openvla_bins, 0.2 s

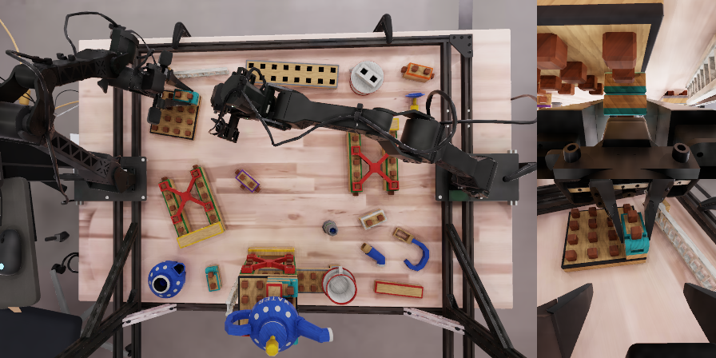R -127 -194 783, -70 -21 68, 29 -96 0, 79. L -222 -225 824, 87 17 47, 20 -98 -1, 33. Camera 850, -5 0 -100

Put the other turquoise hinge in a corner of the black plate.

128 128 128 128 128 128 254 127 128 127 128 128 128 133
